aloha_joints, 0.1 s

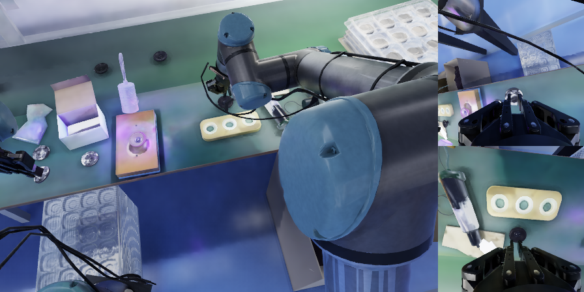R joints 113 -53 88 -143 -90 -1, 636 113 50, 26 12 -96, -41 91 0, 13. L joints 127 -85 126 -123 -110 32, 296 576 78, 10 -34 -93, -9 93 -35, 20. Camera 40 29 751, 49 10 -86, 13 -99 -4
[2.211, -1.490, 2.192, -2.141, -1.914, 0.553, 0.23, 1.979, -0.920, 1.541, -2.487, -1.572, -0.018, 0.15]

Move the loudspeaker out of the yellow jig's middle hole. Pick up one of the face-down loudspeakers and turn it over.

[2.211, -1.490, 2.192, -2.141, -1.913, 0.552, 0.00, 1.984, -0.928, 1.553, -2.493, -1.575, -0.005, 0.63]
